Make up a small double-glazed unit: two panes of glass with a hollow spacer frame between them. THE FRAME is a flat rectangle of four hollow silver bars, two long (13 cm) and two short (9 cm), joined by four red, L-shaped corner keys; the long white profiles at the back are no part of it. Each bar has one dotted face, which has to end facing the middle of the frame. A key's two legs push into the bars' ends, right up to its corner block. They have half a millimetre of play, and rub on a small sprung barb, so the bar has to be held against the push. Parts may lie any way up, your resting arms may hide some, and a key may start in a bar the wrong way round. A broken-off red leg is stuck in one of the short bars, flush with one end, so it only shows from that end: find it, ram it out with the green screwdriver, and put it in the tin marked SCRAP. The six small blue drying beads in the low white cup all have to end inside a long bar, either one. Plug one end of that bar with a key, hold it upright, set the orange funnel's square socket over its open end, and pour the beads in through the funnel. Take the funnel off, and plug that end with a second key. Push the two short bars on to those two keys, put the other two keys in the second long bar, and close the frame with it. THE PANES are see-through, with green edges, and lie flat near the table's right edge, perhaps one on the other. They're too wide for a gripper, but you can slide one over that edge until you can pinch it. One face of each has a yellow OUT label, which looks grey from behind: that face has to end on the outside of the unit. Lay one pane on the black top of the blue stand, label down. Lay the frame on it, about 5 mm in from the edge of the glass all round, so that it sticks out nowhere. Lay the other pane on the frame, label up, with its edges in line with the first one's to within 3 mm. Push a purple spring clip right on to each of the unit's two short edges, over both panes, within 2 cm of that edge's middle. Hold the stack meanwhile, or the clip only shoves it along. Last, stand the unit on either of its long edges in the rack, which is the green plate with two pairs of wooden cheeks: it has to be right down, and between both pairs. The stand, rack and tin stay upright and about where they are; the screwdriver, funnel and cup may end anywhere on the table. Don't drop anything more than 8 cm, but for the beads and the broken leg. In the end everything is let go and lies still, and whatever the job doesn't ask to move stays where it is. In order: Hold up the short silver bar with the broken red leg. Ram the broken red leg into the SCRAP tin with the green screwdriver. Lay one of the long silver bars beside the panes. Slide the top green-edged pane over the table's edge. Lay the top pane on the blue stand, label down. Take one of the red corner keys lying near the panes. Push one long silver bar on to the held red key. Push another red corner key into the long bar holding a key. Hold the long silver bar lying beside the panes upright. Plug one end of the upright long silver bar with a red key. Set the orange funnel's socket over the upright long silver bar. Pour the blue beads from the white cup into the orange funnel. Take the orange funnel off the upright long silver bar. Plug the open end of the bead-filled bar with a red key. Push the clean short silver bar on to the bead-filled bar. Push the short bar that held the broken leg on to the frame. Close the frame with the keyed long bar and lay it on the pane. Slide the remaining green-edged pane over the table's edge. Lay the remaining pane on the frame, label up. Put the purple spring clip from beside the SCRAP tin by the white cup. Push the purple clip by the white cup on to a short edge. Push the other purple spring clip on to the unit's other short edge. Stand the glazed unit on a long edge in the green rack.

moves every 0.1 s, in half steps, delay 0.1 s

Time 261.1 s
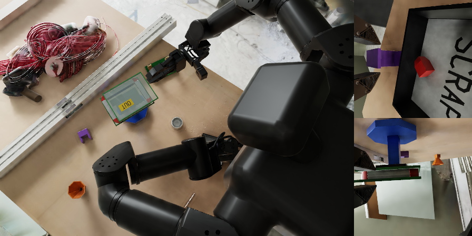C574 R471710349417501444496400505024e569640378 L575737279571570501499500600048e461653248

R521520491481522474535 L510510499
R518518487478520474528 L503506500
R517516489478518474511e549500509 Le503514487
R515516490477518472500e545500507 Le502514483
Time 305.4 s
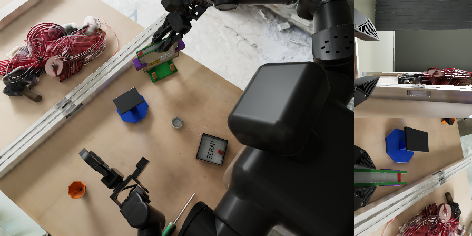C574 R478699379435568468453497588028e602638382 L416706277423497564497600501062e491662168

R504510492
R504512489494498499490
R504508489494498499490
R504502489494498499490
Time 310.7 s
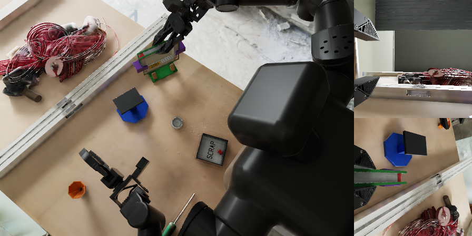C574 R478700377434566464452501588028e602638381 L416706277423497564497600501062e491662168

hold
hold
hold
hold
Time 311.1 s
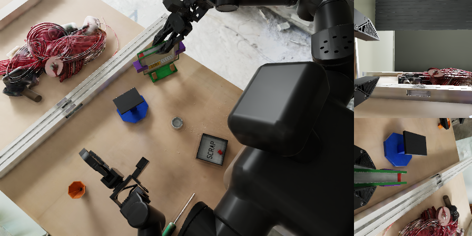C574 R478700377434566464452501588028e602638381 L416706277423497564497600501062e491662168

hold
hold
hold
hold
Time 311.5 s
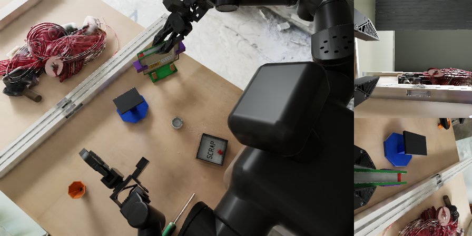C574 R478700377434566464452501588028e602638381 L416706277423497564497600501062e491662168

hold
hold
hold
hold
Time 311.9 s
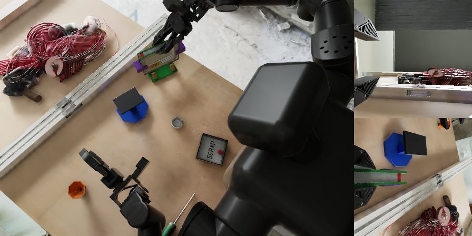C574 R478700377434566464452501588028e602639381 L416706277423497564497600501062e491662168

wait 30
R498504501
R498508504502500499490
R498516501
R499524496
R499530496
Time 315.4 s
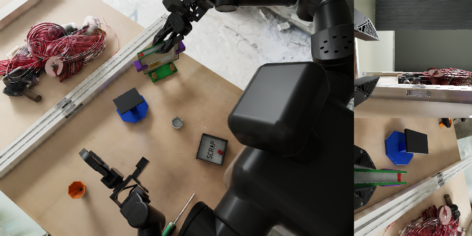C574 R478702378434566465453500588028e602639381 L416706277423497564497600501062e491662168

R500532497
R500526497
R499522496
R499518496
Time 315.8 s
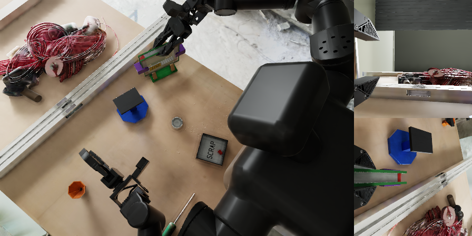C574 R478707378434566464453500588028e601641381 L416706277423497564497600501062e491662168

R499518496
R499516496
R499516496
R499516496
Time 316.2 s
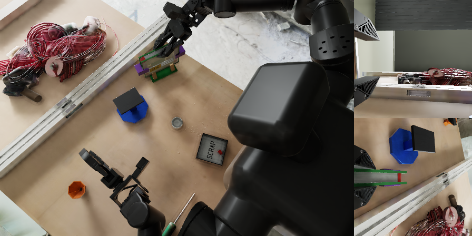C574 R478709378434566464453500588028e601642381 L416706277423497564497600501062e491662168

R499514496
R499508496
R501506494
R501506494
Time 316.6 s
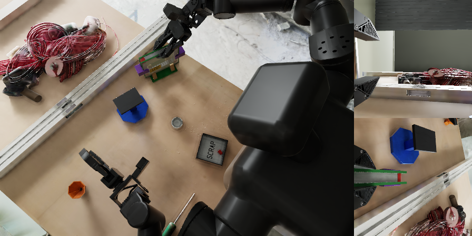C574 R478710378434566464453500588028e600642380 L416706277423497564497600501062e491662168

R501506494
R501506494
R501506494
R502506496
R500506497
R500506497
R502506499
R503506497
R503504497
R502504499
R502506499
R503506497
R503504497
R502502499
R500500500
R500502500500500500523
R500502500500500500523
R501502502500500500521
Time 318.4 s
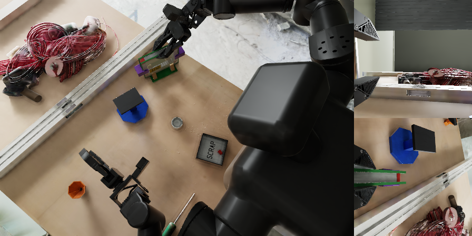C574 R478710377434566464452500588029e600643380 L416706277423497564497600501062e491662168

R506508501500500497509
R506508501
R507508502
R507510502
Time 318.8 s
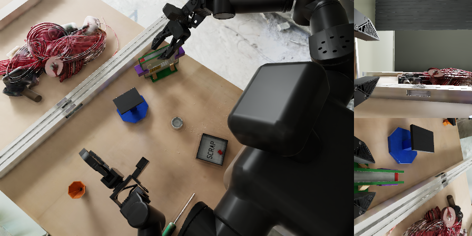C574 R477709377433565464452499588049e600642380 L416706277423497564497600501062e491662168

R507510502
R507502502
R507494502
R511474504
R514460507
R517448512
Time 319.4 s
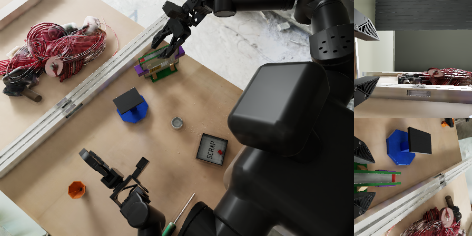C574 R477706377434565464452499588049e601641381 L416706277423497564497600501062e491662168

R523446515
R521460516
R516476513
R511494507
